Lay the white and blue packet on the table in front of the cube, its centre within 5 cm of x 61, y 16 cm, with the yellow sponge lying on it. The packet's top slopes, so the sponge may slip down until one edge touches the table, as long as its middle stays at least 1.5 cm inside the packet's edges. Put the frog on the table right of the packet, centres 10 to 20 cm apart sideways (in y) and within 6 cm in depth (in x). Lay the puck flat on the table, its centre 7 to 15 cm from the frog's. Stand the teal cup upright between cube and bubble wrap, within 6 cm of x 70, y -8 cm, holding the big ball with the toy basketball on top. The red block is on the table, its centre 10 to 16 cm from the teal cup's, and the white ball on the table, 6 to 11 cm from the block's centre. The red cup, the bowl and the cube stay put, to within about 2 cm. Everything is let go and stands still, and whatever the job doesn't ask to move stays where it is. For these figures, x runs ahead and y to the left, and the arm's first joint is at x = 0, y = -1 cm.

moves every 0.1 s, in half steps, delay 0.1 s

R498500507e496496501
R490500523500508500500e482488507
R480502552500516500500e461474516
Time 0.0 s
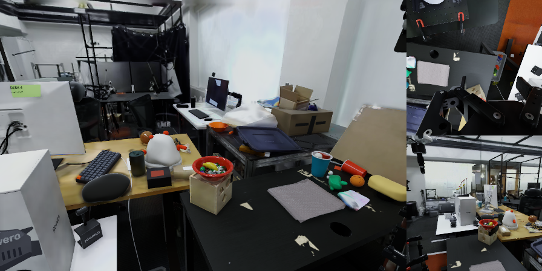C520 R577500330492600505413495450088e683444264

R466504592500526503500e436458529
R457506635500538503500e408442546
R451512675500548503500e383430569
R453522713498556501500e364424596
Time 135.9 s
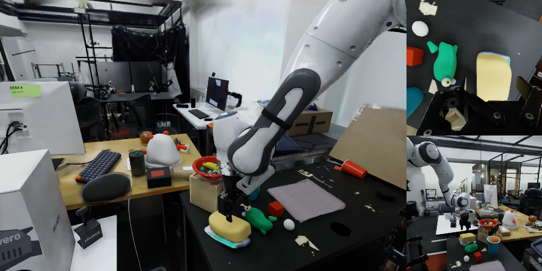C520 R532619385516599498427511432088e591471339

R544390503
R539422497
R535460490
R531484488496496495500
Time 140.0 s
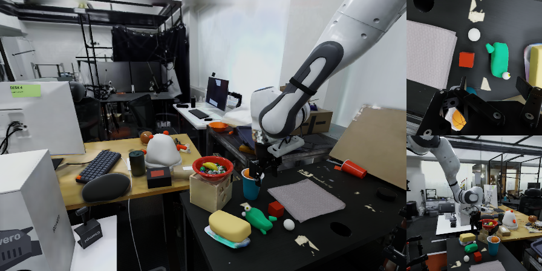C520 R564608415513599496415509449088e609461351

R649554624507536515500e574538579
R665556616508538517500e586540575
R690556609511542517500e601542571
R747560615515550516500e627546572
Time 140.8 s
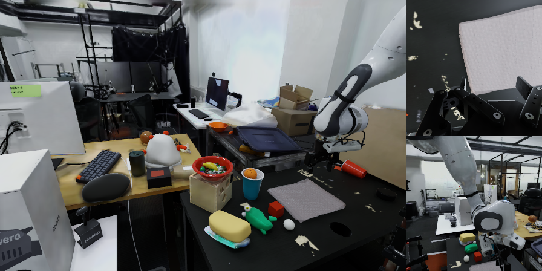C520 R636620448504600500401504489088e642469371

R696546532515536509500e610542525
R700548516515536506500e615544515
R696546504517538505500e613544506
R709546491518540503500e615544500
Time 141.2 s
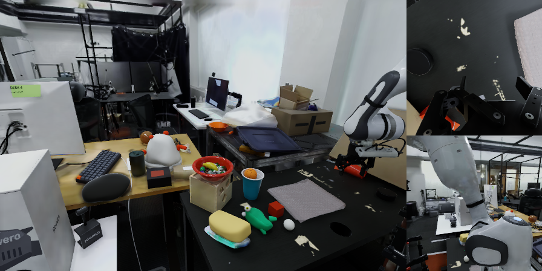C520 R674625449503600504401503510088e661472373

R710546477517538502500e616544491
R685542471517534502500e605542487
R639536478514526502500e581538489
R580530494513518503500e552532494
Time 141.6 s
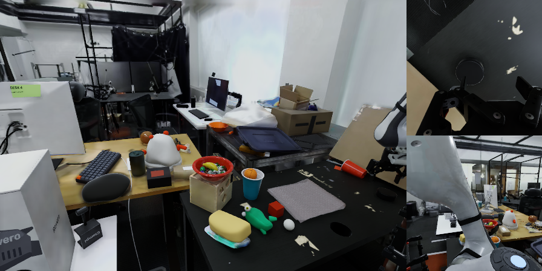C520 R711629441505599509405502530088e678476371

R530524512510510502500e524528504
R500518523508506501500
R490516529508504501500
R492516525508504501500
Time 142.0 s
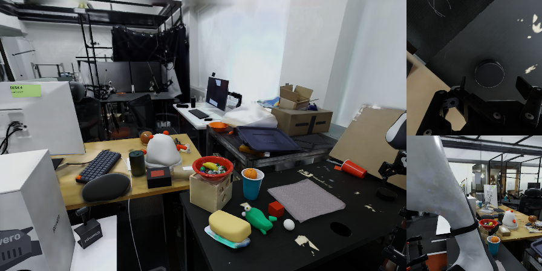C520 R715630440504599510406501533088e683477370

R496518521507504499500
R499518521507504499500
R501518520507504499500
R501518520507504499500
R499518518507504499500
R499518518507502499500
R499518518507502499500
R499518518507502499500
R499518518507504499500
R501518520507504499500
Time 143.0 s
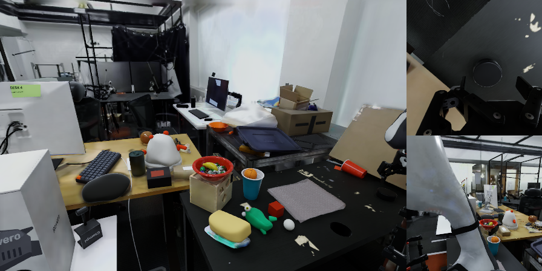C520 R714630440504599510406500533088e683477370

R498516517506502498500
R500514516
R500512516
R500510513
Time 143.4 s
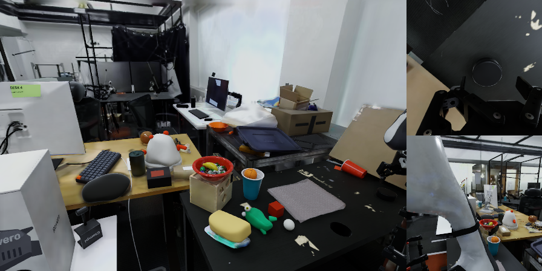C520 R714631441504599511406500534088e683478370

R500510513
R500510513
R500510513
R500510513
R500510510
R501508507
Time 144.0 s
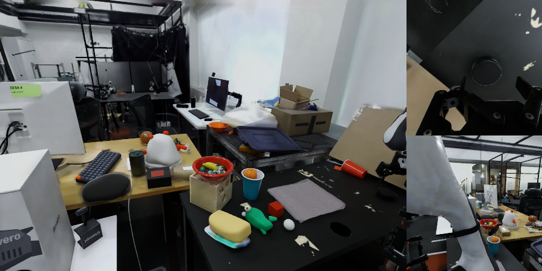C520 R714632442505599513406500534088e682478371

R503504503
R506502501
R504498499
R504498499
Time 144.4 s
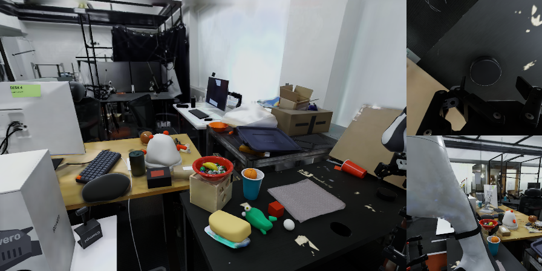C520 R714633443505599513406500534088e682480371

R504498499
R504498499
R509508511
R516520523
R516536526
R516550523
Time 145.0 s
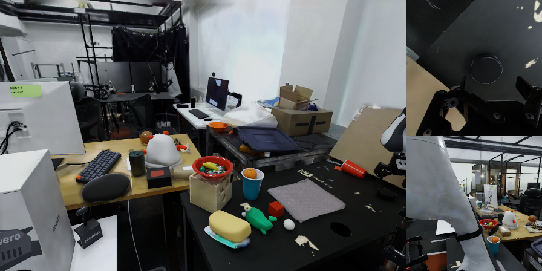C520 R715634445505599514406500534088e683482372

R511560517
R510564512
R508558507
R504552502
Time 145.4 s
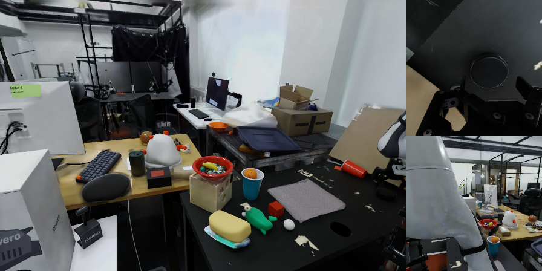C520 R716642447505599514406500534088e683489374

R501534494
R500518490
R501504492500500500460
R502496496500500500460
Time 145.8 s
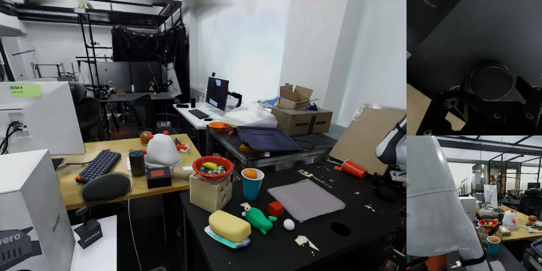C520 R715648446505599513406500534086e684494375

R502494496500500500460
R502492496500500500460
R502494496498500501460
R502494496498500501460
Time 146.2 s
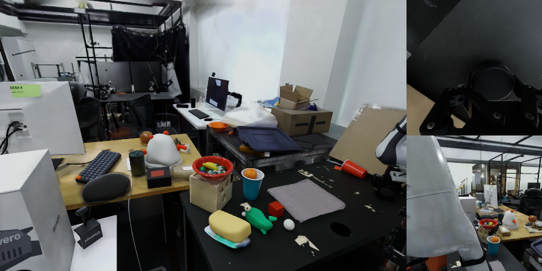C520 R715648446505599513406500534071e684494375

R502494496498500501460
R502494496
R502494496
R502494496
R502494496
R496488488
R488480482
R480468475
R472456469
R464440465
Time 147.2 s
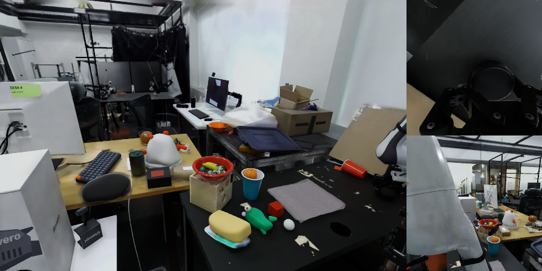C520 R715647445505599513406500534071e684493375

R457430465
R459414481
R462404497
R472422500
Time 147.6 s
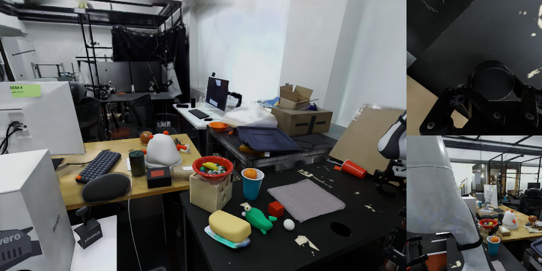C520 R712639443504599513406500533071e682485373

R478448492
R483474483
R488490479496504501490
R489496480496504501490
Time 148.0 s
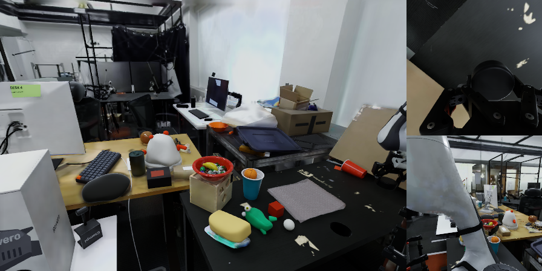C520 R710631445505599514405500532071e680479372

R489494483
R492494486
R493492488
R493492488
R493492488
R491492489
R491492489
R491492489
R492492491
R492492491
R468496477497500500490
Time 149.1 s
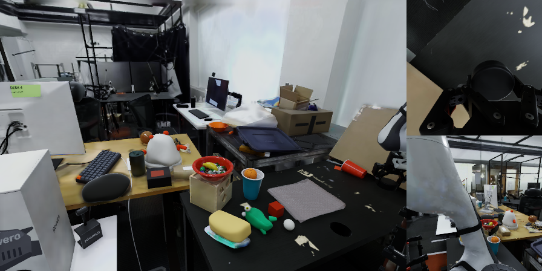C520 R710632444504599514405500532071e680478372

R446498461497494500490
R420492462499488498490
R404482467502484499490
R399474474502482499490
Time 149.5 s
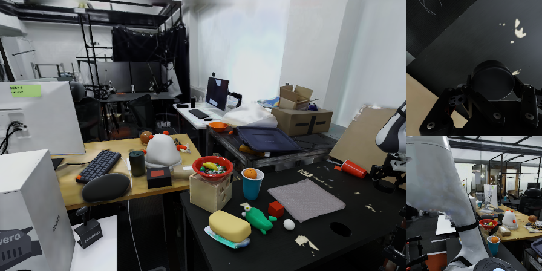C520 R703633440503599512404500529071e677477372

R397468475502480499490
R399468476503478497490
R400468475503478497490
R424474479503482497490
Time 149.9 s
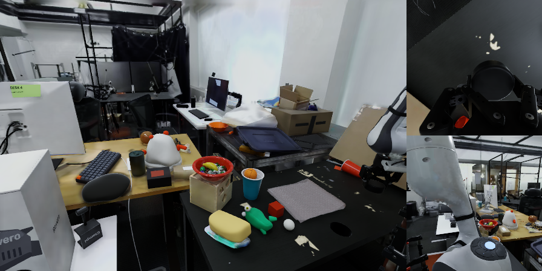C520 R688631438502599512402500520071e671473372

R424474476504482499490
R422474476504480499490
R412474473504478499490
R426478478502482499490
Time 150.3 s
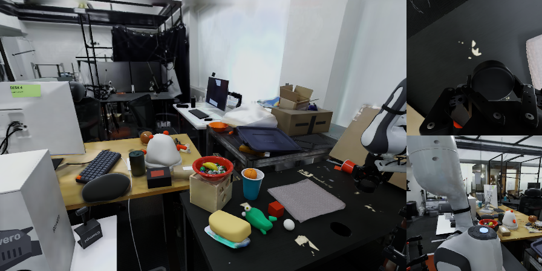C520 R676628435501599513401500511071e665469371

R423478477502480499490
R420478477504478499490
R412476473504476499490
R429480475504480499490
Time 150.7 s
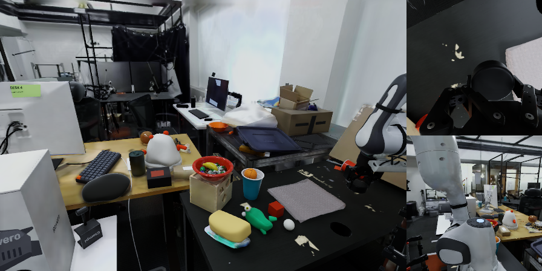C520 R663627432500599512400500500071e659466370

R425480473504480499490
R421480472504478499490
R412480468504476499490
R427480474504480499490
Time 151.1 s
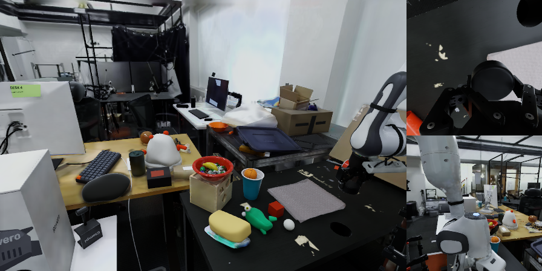C520 R651625428498599512400500490071e653464369

R425480471503480500490
R425480468503482500490
R417482464504480499490
R431484471504484499490
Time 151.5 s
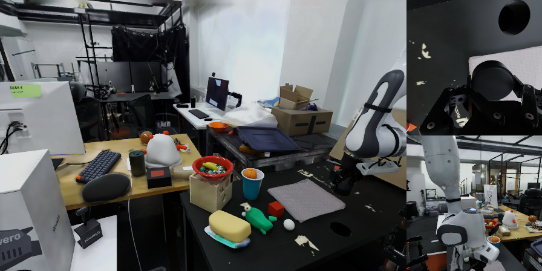C520 R640624424497599512402500481071e647463368

R427484467504484499490
R427486464504486499490
R422486460506486501490
R435486467504490502490
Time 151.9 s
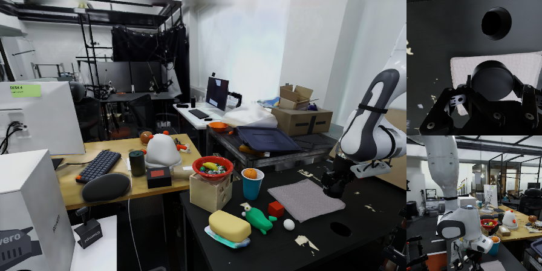C520 R630624420497599512404500473071e641461367

R433486464504490502490
R430488461503490500490
R420488454504488502490
R433488462504492502490
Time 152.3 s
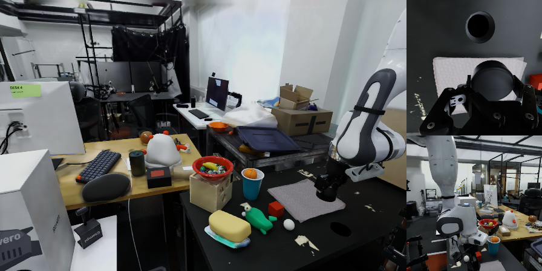C520 R620624414495599511406500465071e635461365

R432490457506492501490
R432492454506490501490
R426494449504490499490
R438492458503492500490
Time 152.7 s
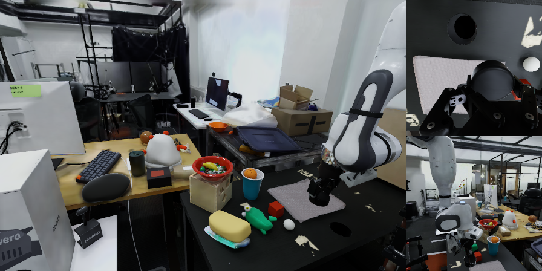C520 R609624408495599511409500458071e628460362

R436494456504492502490
R437494453504490502490
R432496447504490502490
R442498457504492502490
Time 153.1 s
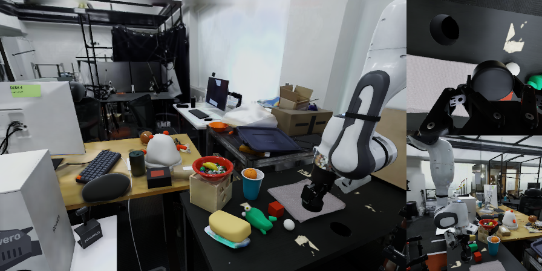C520 R599624401494599511412500452071e621460359

R437498453504492502490
R434500453504490502490
R427502448504488502490
R439502457504492502490
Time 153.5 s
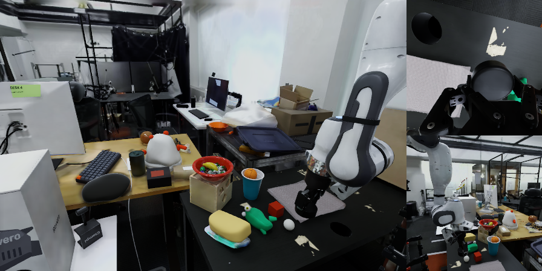C520 R588625392493599510417500445071e614460355

R436506456504492502490
R435510455504490502490
R427514451504488502490
R440514464504492502490
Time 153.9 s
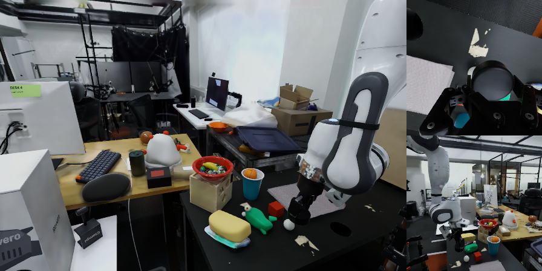C520 R579625384493599509421500438071e608461350

R435526470504492502490
R428538478504490502490
R440538489504492502490
R443556497
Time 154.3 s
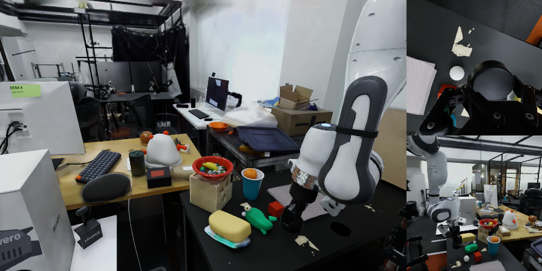C520 R571627379492599509425500434071e603462347

R448568503
R458584508
R464594513503504503490
R476592512504504505490
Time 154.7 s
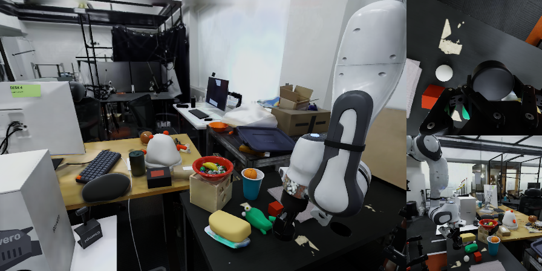C520 R566634378492599508427500432071e597469347

R485588510504504505490
R494564499504504505490
R501542494504504505490
R499524496504506505517
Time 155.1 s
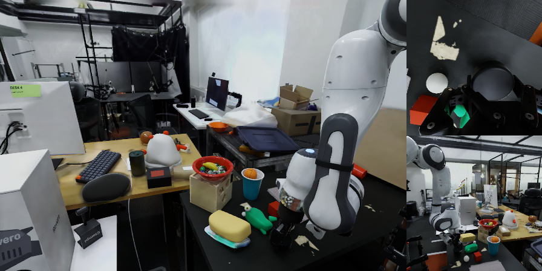C520 R566644378493599509427501431071e593479350

R493512498502506506517
R490506500502504506517
R488504502501504504511
R490504500501504504500
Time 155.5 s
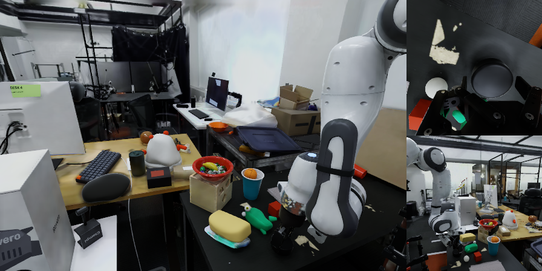C520 R566646378492599510427501432087e593481350

R490504500501504504500
R490504500501504504500
R490504500501504504500
R490504500501504504500
R492504499
R493506498
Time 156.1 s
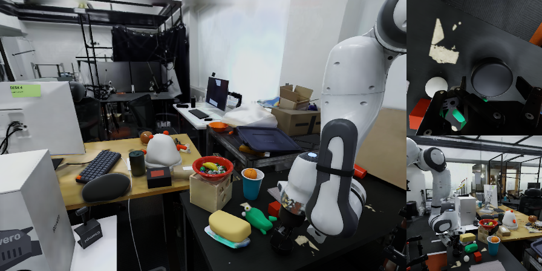C520 R566646378492599510426501433088e593481350

R495506497
R502496493
R508486488
R515468483
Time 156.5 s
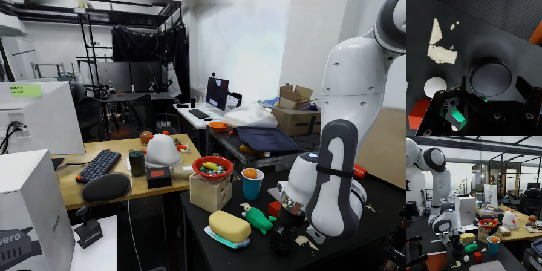C520 R565646378491599511426501433088e593481350

R521450478
R528412475
R533380474
R534348488
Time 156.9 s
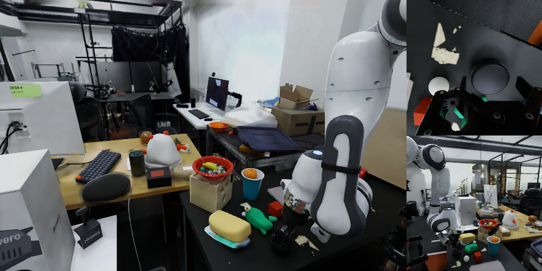C520 R567640377490599511426500433088e595474348

R534328501
R534320511
R532364505496498495500
R532366505496496495500
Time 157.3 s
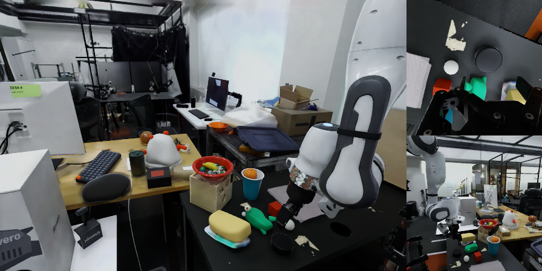C520 R568618380489599513424500435088e604458342

R525380506496494495500
R516380513495494494500
R513410507496492495500
R512440496496492495500
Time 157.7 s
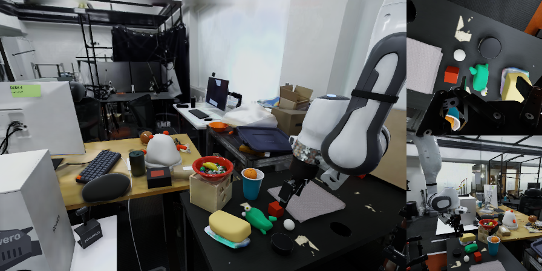C520 R569605384489599512423500436088e613447336

R516470485496492495500
R518490481496492495500
R517496483498492494500
R514496486498492494500
